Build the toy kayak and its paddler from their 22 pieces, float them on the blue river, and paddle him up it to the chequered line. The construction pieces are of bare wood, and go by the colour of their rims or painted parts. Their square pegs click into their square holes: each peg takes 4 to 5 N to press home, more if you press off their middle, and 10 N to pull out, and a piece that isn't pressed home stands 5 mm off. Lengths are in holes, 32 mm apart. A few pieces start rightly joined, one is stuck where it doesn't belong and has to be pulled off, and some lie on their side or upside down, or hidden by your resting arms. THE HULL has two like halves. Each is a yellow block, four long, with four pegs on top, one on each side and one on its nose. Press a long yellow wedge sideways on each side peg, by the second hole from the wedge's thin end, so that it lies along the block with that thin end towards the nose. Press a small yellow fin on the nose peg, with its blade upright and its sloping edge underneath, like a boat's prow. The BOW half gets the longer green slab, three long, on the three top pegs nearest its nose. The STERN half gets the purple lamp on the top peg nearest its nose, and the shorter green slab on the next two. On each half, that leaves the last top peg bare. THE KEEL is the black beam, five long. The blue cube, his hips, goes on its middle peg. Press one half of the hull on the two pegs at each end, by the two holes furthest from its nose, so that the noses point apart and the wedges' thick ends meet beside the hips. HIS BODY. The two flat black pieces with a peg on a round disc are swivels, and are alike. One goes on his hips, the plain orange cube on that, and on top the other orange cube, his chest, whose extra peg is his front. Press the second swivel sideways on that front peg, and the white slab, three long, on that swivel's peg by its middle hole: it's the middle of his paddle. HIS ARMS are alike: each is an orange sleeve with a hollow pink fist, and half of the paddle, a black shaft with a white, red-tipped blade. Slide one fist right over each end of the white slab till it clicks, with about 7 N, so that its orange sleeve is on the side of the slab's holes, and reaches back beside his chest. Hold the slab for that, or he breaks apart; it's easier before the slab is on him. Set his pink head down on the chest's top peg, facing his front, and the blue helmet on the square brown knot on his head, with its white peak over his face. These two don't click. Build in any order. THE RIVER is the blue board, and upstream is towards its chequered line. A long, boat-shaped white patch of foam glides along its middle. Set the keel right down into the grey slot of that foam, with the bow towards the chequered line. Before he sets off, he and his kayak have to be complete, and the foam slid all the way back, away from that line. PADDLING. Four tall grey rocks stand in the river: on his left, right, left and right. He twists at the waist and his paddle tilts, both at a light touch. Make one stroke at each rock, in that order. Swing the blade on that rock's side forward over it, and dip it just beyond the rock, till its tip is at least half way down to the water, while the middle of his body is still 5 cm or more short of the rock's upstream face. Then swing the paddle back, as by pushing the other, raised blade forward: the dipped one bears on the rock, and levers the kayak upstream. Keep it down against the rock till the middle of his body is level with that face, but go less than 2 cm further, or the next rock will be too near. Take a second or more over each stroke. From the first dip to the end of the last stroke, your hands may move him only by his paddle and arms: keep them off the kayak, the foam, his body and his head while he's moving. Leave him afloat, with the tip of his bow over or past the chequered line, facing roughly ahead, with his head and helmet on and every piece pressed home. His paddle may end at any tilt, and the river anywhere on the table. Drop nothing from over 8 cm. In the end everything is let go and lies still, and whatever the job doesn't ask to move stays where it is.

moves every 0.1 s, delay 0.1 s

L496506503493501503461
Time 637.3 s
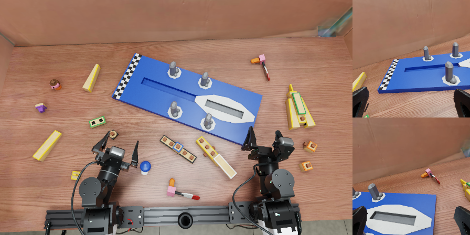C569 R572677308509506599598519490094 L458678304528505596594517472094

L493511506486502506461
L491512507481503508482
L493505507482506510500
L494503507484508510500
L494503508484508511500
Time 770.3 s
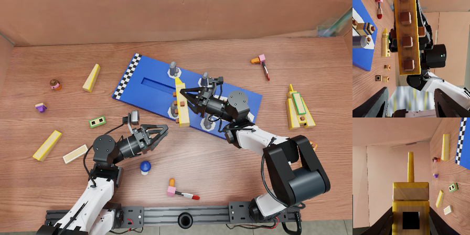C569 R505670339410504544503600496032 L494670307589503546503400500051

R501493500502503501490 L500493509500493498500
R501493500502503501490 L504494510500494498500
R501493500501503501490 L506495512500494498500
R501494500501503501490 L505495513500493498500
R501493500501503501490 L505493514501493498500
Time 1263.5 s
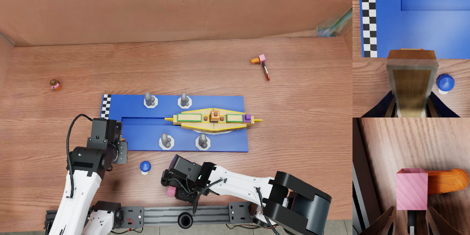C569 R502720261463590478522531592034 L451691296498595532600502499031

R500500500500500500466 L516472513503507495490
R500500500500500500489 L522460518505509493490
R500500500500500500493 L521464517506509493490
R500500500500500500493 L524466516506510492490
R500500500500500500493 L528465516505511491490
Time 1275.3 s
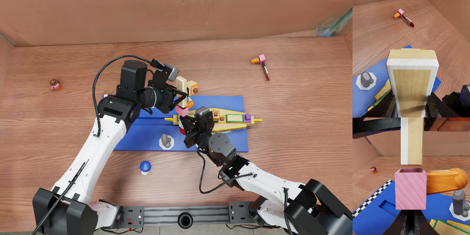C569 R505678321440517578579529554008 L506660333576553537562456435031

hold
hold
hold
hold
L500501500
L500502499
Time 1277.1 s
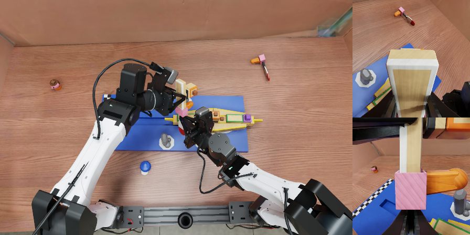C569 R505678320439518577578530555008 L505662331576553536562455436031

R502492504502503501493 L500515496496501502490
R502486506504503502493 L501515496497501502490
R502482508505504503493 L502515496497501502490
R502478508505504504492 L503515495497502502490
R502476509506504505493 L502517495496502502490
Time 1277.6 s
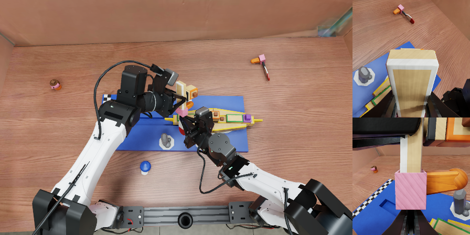C569 R505678321440518578579529554008 L506663331577553536562455435031

R501473509507504505492 L502520494495502502490
R501474509506504505493 L502520494495502503490
R501474509506503505493 L501520494494501503490
R501474509506503505493 L501520494494501503490
R501474509506503505493 L501520494494501503490
R500479507505503504493 L501515495496501502490
R500484505504502503493 L501512496497501502490
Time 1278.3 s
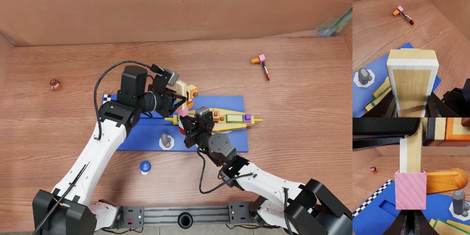C569 R505678321440517578579529554008 L506663331577552537561455435031

R500487504503502502493 L501510497497501502490
R500491503502501501492 L500508498498501502490
R500493502 L500505499
R500496502501501500493 L500503500499501501490
R500499501500500500492 L500501501500501501490
R500501500 L500499501501500501490
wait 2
R500503500
R500503500 L500502501
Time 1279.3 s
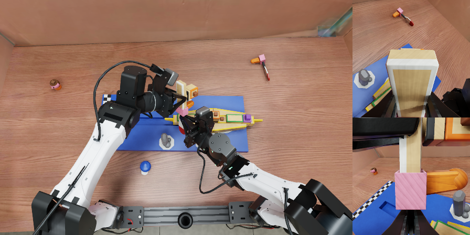C569 R505677321440516578579530554008 L506662331577552537561456434031

R500503500
R500503500 L500502501
R500503500 L500502501
R500503500
R500503500
R500503500
R500503500
R500503500
R500503500
R500503500
R500502500
R501502499
hold
R501502500
hold
R501502499
R501502499
hold
R501502499
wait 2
R500494502501501500493 L501507497498501501490
R501487504503502502493 L502514494496502502490
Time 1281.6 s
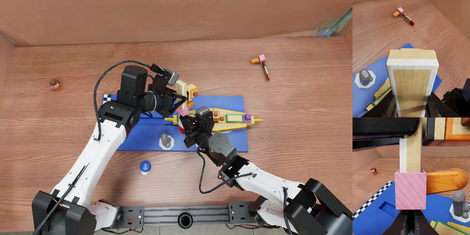C569 R505677321440517578579529554008 L506662331577552537562457434031

R500485504503502502493 L501515493497502502490
R500484504503502503493 L501516492497502501490
R500475507506503505493 L501525488494502502490
R501465510508504507493 L501535484491502503490
R500451514512505510493 L501545480487502504490
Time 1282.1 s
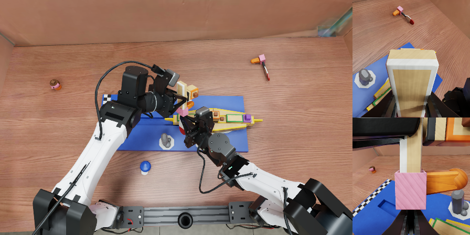C569 R506678321441518579580529553008 L506664330577553536561457433031

R500439518515506512493 L501552478484502505490
R500432520516506513493 L500551480484501506490
R500425522518507515493 L500557478482502506490
R499425521518506515493 L500554478483502506490
R499425520518506514493 L500552478483501506490
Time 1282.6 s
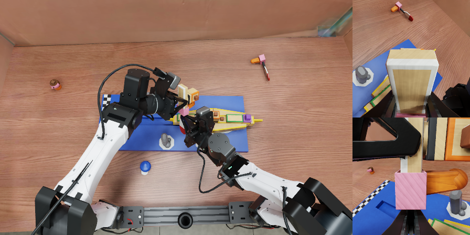C569 R506679322442518580580529552008 L507667330577553535560456433031

R499423519518506514493 L500550477483501506490
R499423519518506515492 L500550477483501506490
R499423519518506515493 L500550477483501506490
R499423519518506515493 L499550477483501506490
R499423519518506515493 L499550477483501506490
R499423519518506515493 L500550477483501506490
R499423519518506515492 L499550477483501506490
R499423519518506515493 L499550477483501506490
R498426518518505514493 L499551476482501507490
R497429516517504513493 L499554475481501507490
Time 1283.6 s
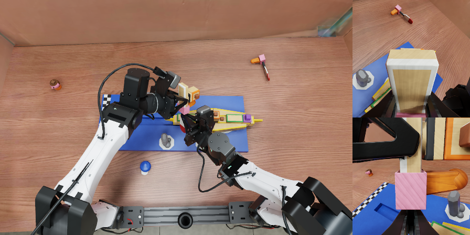C569 R506677323443516581581529551008 L507665331578551536559458432031

R497432515516504513493 L499556475480501507490
R497432515515503513493 L498558475480501507490
R497432515515503513493 L498558475480501507490
R497432515516503513492 L498558475480501507490
R497447510512502510493 L498546478483500506490
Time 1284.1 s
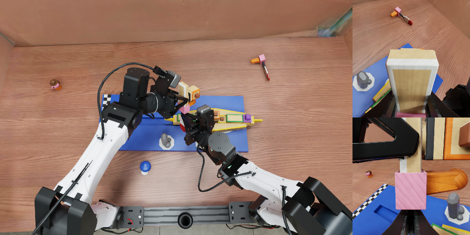C569 R506677323444516581581529551008 L507665331578551536559458431031

R496460506508500508493 L497536482487500505490
R496469503506499506493 L497528485489500504490
R496469503506499506493 L497528485490500504490
R496476500504498505493 L497525486491499503490
R496482499503498503492 L497520488492499503490
R496488497502497502493 L497517489493499502490
R496493496501497502493 L496515490494499502490
R496496496500497501493 L496513491495499502490
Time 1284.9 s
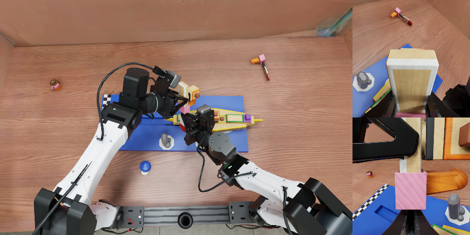C569 R506676323443515581581529551008 L507664331578551537559458431031

R496499495499497500493 L496511492496499501490
R496501494498496500493 L496508493496499501490
R496504493498496499493 L496506494497498501490
R495507492497496499493 L496504495
R495508492497496499493 L496504495498498501490
R496508492497496499493 L497504495
R496508492497496499493 L497504494
R496508492497496499493 L496505494
R496508492497496499493 L496505494497499501490
R496509492497496498493 L496505494497499501490
R496509493497496499493 L497504495
R496508494497496499493 L497504495
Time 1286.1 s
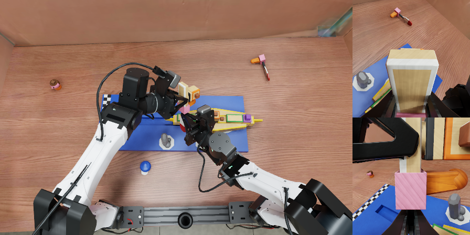C569 R506676322443516581581529552008 L507664330578551536559458431031

R496508494497497499493 L497504495
R496508494497496499492 L497504495
R496508494497497499492 L497504495
R496508494497497499492 L497504495
R497507494497497499493 L497504496
R498508495497497499493 L498504496
R497509495497497499492 L498505497
R497509495497498499493 L499505497
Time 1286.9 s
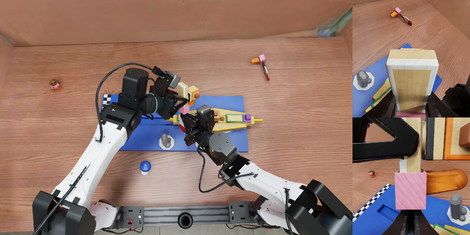C569 R506675322442515580580529553008 L507663330578551537560459431031

R497509495497498498492 L499505497
R498510495497498498493 L499505497
R498509496497498499493 L499505497
R498509496497498499493 L499505497
R498509496497498499493 L499505497
R498509496497498498493 L499505498
R498509496497498498493 L499506499
R499509496498499498493 L499505499
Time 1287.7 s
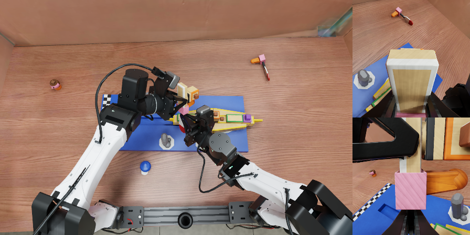C569 R506676322441516579579529553008 L506664330577552537561459432031

R499507497 L500503499
R499508497 L501503499
R500507498 L501503499
R500507498498499499528 L500503499
R500507498498499499528 L500503499
R499509497497499498519
R498512497497498498500 L502495502
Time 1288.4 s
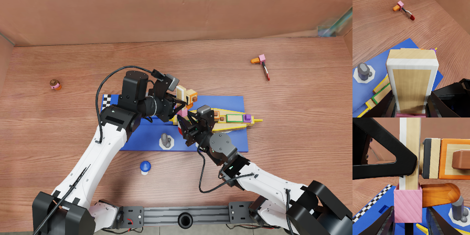C569 R506675322441514580579529553035 L506666329576554536562457434031

R498512497497498498500 L503495502
R498513497497498497500 L503495502
R498513496497498497500 L502495502
R498513497497498497500 L502495502
R498513497497498497500 L503495502
R498513496497498497500 L503495502
R507512484496498497500 L502495502
R516512472496498497500 L502495502
R518513470496498497500 L503495502
R524526475491499491492 L504490504504501498490
R528537479487500486492 L504488505504501497490
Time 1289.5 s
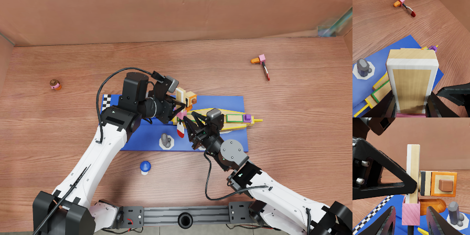C569 R512668316442510581580530553031 L505668328575556535562456435031

R531533495487501485500 L496484504504501497490
R529530512487502484500 L487480504505501497490
R523533522485500481500 L482475504505501497490
R517526524486498482500 L478463506509502495490
R516525524487497483500 L478450507512503493490
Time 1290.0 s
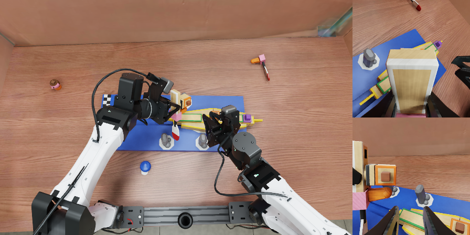C569 R529671324458530586591521537027 L497671327573560533566453441031

R516527524487497483500 L478439510515504492490
R517530524485497483500 L489443509516505493490
R518531524485497483500 L498453506515506494490
R519531525485498484500 L504463503512506494490
R519532525485498484500 L505472503510505495490
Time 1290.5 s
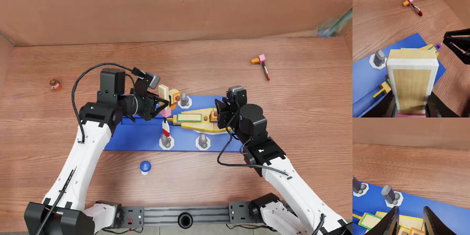C569 R539674336471545584596508528027 L492664328574557535564454438031

R520533525484499484500 L506477502509504496490
R520534524484499484500 L507483501508504497490
R512531514487498488500 L507483501508504497490
R514532514487499488500 L506483502508503497490
R519534517485500487500 L506480503508503497490
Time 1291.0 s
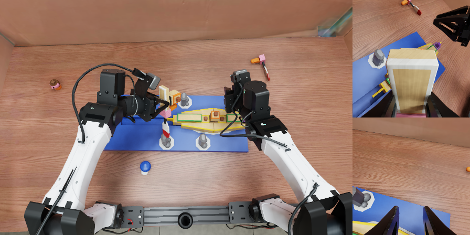C569 R549677349484558580597495523027 L492665328575557535564454438031

R525536524484502485500 L505480502508503497490
R517534515486500489500 L505480502508503497490
R516535514486500489500 L505480502508503497490
R519536517485501488500 L506480502508503497490
R525539523484503486500 L505480502508503497490
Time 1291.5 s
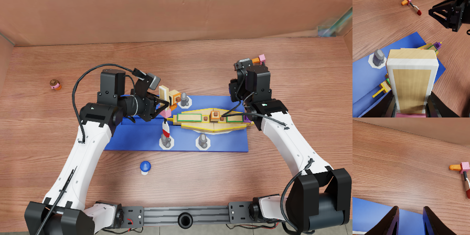C569 R557679359497565576597484518027 L492665328575557535564454438031

R518538513485501489500 L505480502508503497490
R519538513485501489500 L506479502508503497490
R520538516484502488500 L505479502508503497490
R525541522483503486500 L506479502508503497490
R518541512484502489500 L506479502508503497490
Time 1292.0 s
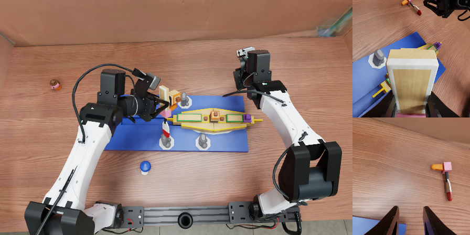C569 R566683370512570570595471513027 L492665328575557535564454438031

R519541512485502489500 L505479503508503497490
R522541515484503489500 L505479502508503497490
R526544521483504487500 L506479502508503497490
R520544511484502490500 L505479502508503497490
R519545510484502490500 L505479503508503497490
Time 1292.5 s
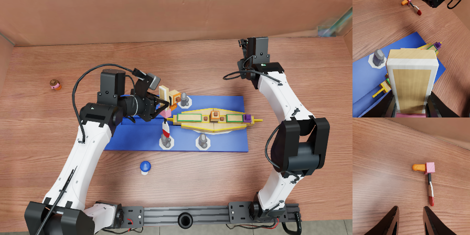C569 R576688381527573563591459508027 L492665328575557535564454438031

R521544513483503489500 L506479502508503497490
R525546520483504487500 L506479502508503497490
R520547511483503490500 L505479502508503497490
R521549510483503490500 L505479502508503497490
R522549513483503490500 L505479503508503497490
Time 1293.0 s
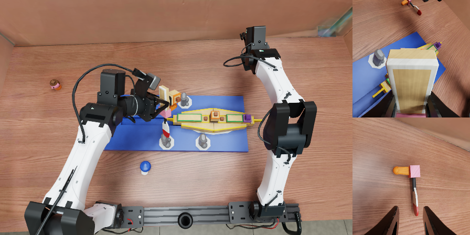C569 R584693390541573554585448506027 L492665328575557535564454438031

R525552518483504488500 L505479503508503497490
R519552508483503491500 L506479502508503497490
R510533505490501494500 L506479502508503497490
R502511506496499497500 L505479502508503497490
R499503506498498499500 L505479502508503497490
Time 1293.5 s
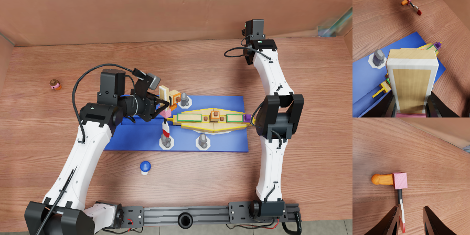C569 R591693400552569551579439502027 L492665328575557535564454438031

R501528499493498500500 L505479503508503497490
R503553491486498500500 L506479502508503497490
R505565488484498500500 L506479502508503497490
R504566487483498500500 L505479502508503497490
R503568485482498500500 L505479502508503497490
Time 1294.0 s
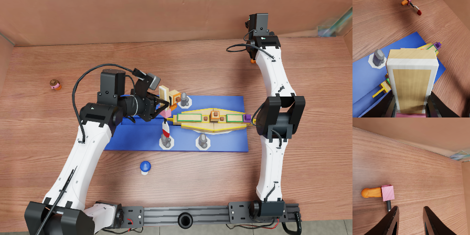C569 R593692402553567552578438500027 L492665328575557535564455438031

R501568484482498500500 L505479503508503497490
R501567484482498500500 L506479503508503497490
R501567483482498501500 L506479502508503497490
R501565483482498501500 L505479502508503496490
R501563483483498501500 L505479503508503497490
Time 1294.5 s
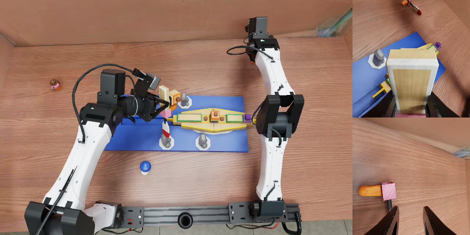C569 R595697401554568550578437501027 L492665328575557535564455438031

R499563484483498501500 L505479502508503497490
R499563484483498501500 L506479502508503497490
R499561484483498501500 L506479503508503497490
R498555484485498501500 L505479502508503496490
R498550485486498501500 L505479502508503496490
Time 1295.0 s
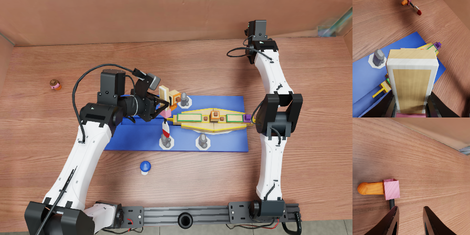C569 R596701401554569548578437503027 L492665328575557535564455438031

R498548484486498501500 L506479502508503497490
R497548484486498501500 L506478503508503497490
R497548484486498501500 L505478503508503496490
R497548484486498501500 L506478503508503496490
R497549484485498502500 L506478503508503497490
R497549484485498502500 L506478503508503497490
R497544486487498502500 L506478503508503496490
